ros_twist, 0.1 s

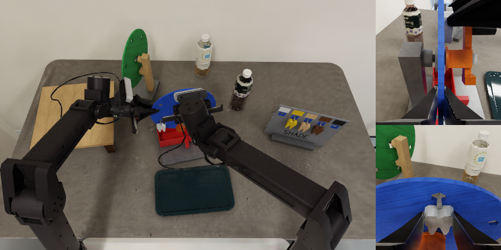R 438 -4 250, 87 19 -46, 22 -97 1, 30. L 435 97 208, 20 -91 -37, -98 -22 1, 5. Camera 1 3 873, 50 -1 -87, 0 -100 1

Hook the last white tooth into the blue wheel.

right_twist: {linear: {x: -0.018, y: 0.007, z: 0.000}, angular: {x: 0.00, y: 0.00, z: 0.00}}
right_gripper: {position: 0.019}
left_twist: {linear: {x: 0.000, y: 0.000, z: 0.000}, angular: {x: 0.00, y: 0.00, z: 0.00}}
left_gripper: {position: 0.000}
